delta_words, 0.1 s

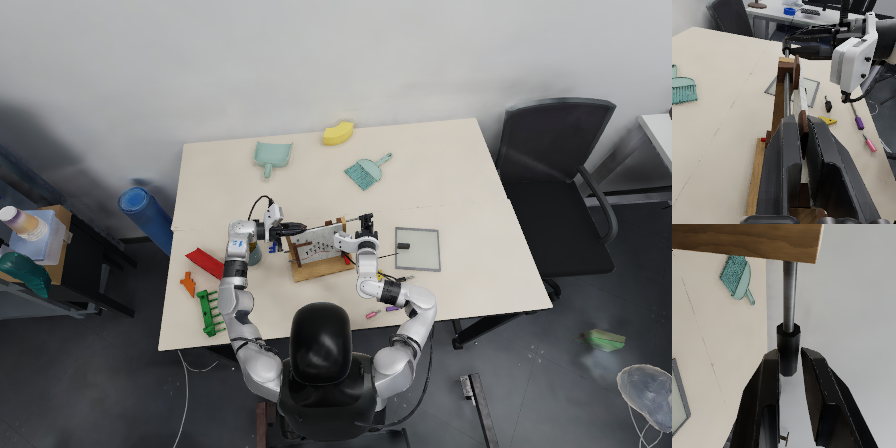R 69 906 514, 4 26 96, -6 -96 26, 14. L -109 882 475, 95 25 20, 23 -11 -97, 5. Camera 1110, -2 88 48, 100 2 0

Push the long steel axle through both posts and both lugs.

R left 4 down 1 near 1 tipaway 0 close 14 L right 0 tipaway 0 close 5
